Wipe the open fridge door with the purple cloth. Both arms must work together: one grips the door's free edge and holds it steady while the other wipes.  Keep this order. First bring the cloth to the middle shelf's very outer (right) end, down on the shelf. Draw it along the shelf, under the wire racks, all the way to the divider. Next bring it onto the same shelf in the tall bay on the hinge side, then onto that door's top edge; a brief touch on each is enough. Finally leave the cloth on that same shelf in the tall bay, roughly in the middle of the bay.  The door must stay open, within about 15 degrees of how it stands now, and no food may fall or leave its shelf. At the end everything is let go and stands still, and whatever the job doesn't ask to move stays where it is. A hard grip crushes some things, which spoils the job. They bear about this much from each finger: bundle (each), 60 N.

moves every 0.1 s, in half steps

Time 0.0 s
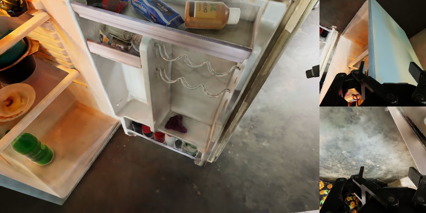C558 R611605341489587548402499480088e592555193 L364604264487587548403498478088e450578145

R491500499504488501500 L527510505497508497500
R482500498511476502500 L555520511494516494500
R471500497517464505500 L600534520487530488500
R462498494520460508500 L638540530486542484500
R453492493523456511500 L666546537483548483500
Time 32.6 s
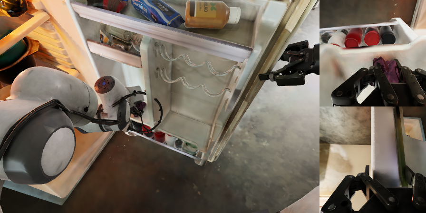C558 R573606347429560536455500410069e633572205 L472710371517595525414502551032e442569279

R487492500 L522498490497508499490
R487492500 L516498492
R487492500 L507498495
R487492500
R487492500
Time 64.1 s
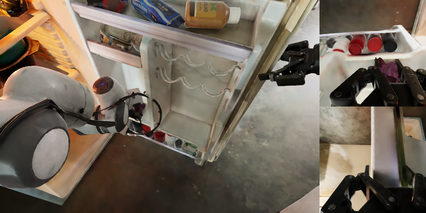C558 R573606347429560536455500410069e633572205 L471710366517596521413505549037e440566276

R487492500 L498418475508508499490
R487492500 L487390451506508498490
R487492500 L471372417498506501490
R487492500 L460364387491506503490
R487492500 L453354366487504505490
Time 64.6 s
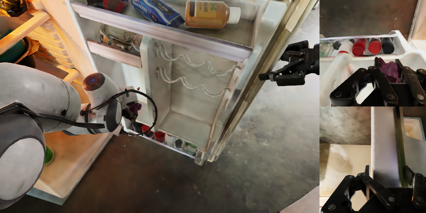C558 R573606347429560536455500410069e633572205 L466698358516597517413506549037e438556267

R487492500 L455350359486502507490
R487492500 L461332365489500506490
R487492500 L469320375493498505490
R487492500 L483302402499498504490
R487492500 L494292422505496502490
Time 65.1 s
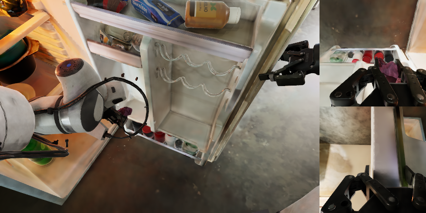C558 R573606347429560536455500410069e633572205 L461672338515599507412510546037e434540240

R487492500 L504288444511496502490
R487492500 L510290456514496504490
R487492500 L515294465516498503490
R487492500 L519298470516498503490
R487492500 L520298478518498502490
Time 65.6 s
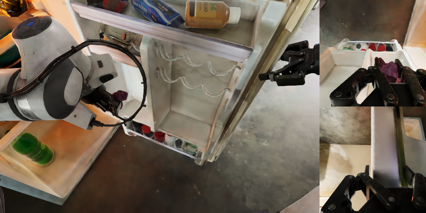C558 R573606347429560536455500410069e633572205 L462639332517598511410511543037e432535213

R487492500 L522296484518498502490
R487492500 L521296486518500502490
R487492500 L521296486516500503490
R487492500 L519298489516500503490
R487492500 L518298491518498502490
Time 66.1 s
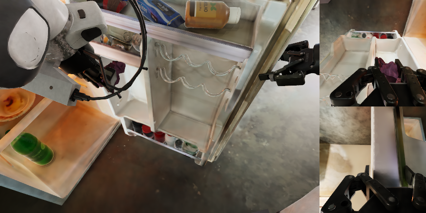C558 R573606347429560536455500410069e633572205 L466604329520596518410511542037e431536199

R487492500 L516298492518498502490
R487492500 L514300493518498502490
R487492500 L513298493518498502490
R487492500 L513298493518498502490
R487492500 L518298502518498502490
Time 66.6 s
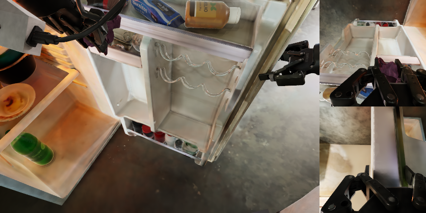C558 R573606347429560536455500410069e633572205 L470565327523594527410510542036e431537197

R487492500 L524300513518498502490
R487492500 L541312543520498502490
R487492500 L555324572520496502490
R487492500 L576356607520496502490
R487492500 L591382631520498502490
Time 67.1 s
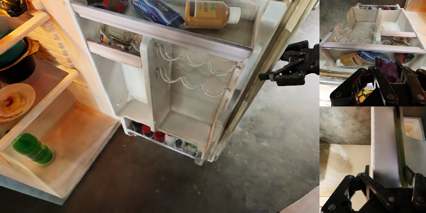C558 R573606347429560536455500410069e633572205 L477534333526589537410509542036e433536209

R487492500 L599418648520500502490
R487492500 L600442653521500499490
R487492500 L597458650520498497490
R487492500 L594464647522498496490
R487492500 L589482632518498498490
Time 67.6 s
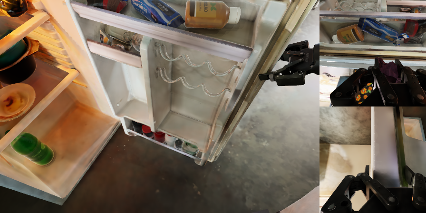C558 R573606347429560536455500410069e633572205 L494531358527586542410507542036e438539237

R487492500 L582496620515498501490
R487492500 L562522586508498504490
R487492500 L543542555498498507490
R487492500 L521546522494498508490
R487492500 L505536502493498511490
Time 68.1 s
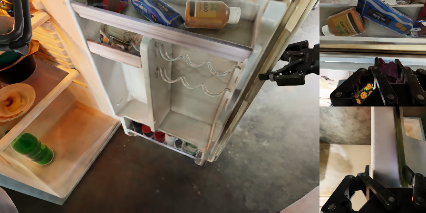C558 R573606347429560536455500410069e633572205 L504543372525589538410507543036e444547254

R487492500 L497516492497498510490
R487492500 L494504489501496508490
R487492500 L494506489501496508490
R487492500 L494510489499498509490
R487492500 L494510489499498509490
R487492500 L494510489499498509490
R487492500 L494510489499498509490
R487492500 L494510489499498509490
R487492500 L494510489499498509490
R487492500 L494510489499498509490
R487492500 L494510489499498509490
R487492500 L494510489499498509490
R487492500 L491484486506498506490
R487492500 L486456486511496502490
R487492500 L479424476519496500490
R487492500 L470392468526496495490
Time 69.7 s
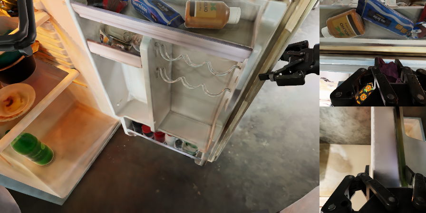C558 R573606347429560536455500410069e633572205 L504542371525588539410507543036e444547252

R487492500 L447384438524496496490
R487492500 L430394408520496497490
R487492500 L414426375511500500490
R487492500 L405454355504502505490
R487492500 L396488344499502509490
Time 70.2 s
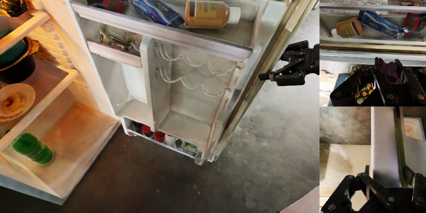C558 R573606347429560536455500410069e633572205 L492527357526586544409507541036e438539236

R487492500 L394514338495502510490
R487492500 L398554343493504511490
R487492500 L403586350491504510490
R487492500 L419630378491504510490
R487492500 L434660402491504510490
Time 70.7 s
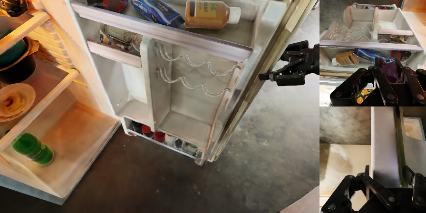C558 R573606347429560536455500410069e633572205 L474538333522591535409507540036e432535210

R487492500 L455682437494504508490
R487492500 L471690466498504507490
R487492500 L480692484500504506490
R487492500 L482688491500504506490
R487492500 L483682493500504506490
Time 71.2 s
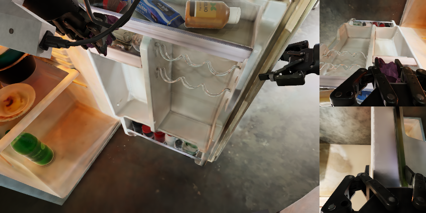C558 R573606347429560536455500410069e633572205 L468575330519595526408507539036e430537197

R487492500 L483676495501504508490
R487492500 L483672495501506508490
R487492500 L485668499503506508490
R487492500 L486668503503506508490
R487492500 L487670511501506508490
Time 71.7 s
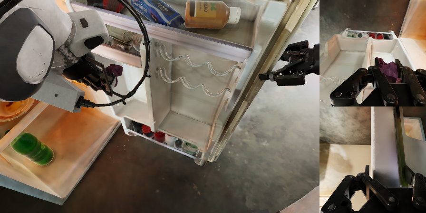C558 R573606347429560536455500410069e633572205 L464610329516597520408507538036e430537199

R487492500 L486672515501508508490
R487492500 L486672522501508508490
R487492500 L485670524501510508490
R487492500 L483668525498510507490
R487492500 L482664527501510508490
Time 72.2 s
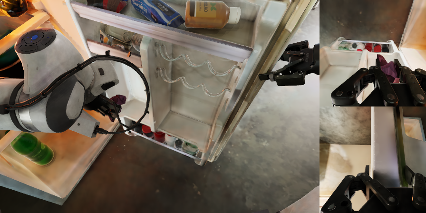C558 R573606347428560536455500410069e633572205 L461642330513598515408507538032e432535211

R487492500 L483662529501510508468
R487492500 L490658544503512508468
R487492500 L496656554506514506468
R487492500 L511638581511516502490
R487492500 L526624603517518500490
